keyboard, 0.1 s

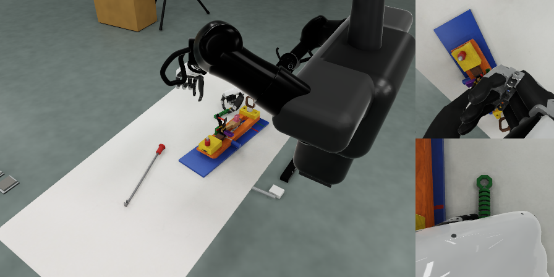R 80 835 1156, -49 77 -41, -65 0 76, 15, tips -36 127 219, -31 160 204, -40 120 158, -60 125 150, -80 130 142. L -38 619 940, 21 98 4, -39 5 92, 35, tips 36 120 224, 31 171 207, 41 123 159, 61 128 151, 82 134 144. Camera 841, 0 65 76, 100 0 0

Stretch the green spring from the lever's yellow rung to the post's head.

R> x15 L> a16 f3 i3 q5 l3 z5
